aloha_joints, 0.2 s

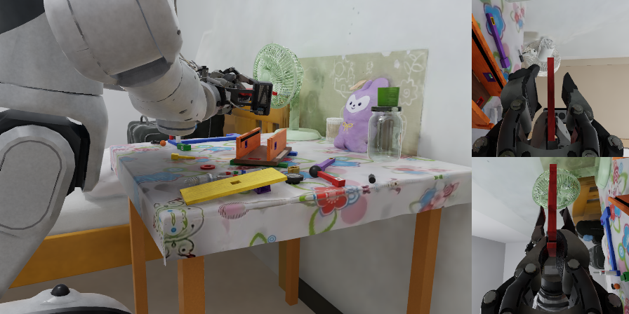R joints -73 -52 22 -103 28 -26 -27, 369 6 181, 82 56 8, -2 17 -98, 8. L joints 94 -73 -66 -106 -3 1 -12, 420 40 185, 77 -62 -13, 4 -17 99, 25. Camera -22 -813 207, 41 89 -20, 91 -42 0
[1.640, -1.269, -1.158, -1.850, -0.054, 0.025, -0.218, 0.21, -1.282, -0.911, 0.391, -1.801, 0.481, -0.456, -0.465, 0.07]

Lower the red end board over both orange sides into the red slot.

[1.629, -1.277, -1.153, -1.837, -0.050, 0.025, -0.216, 0.00, -1.283, -0.911, 0.391, -1.801, 0.481, -0.456, -0.465, 0.00]
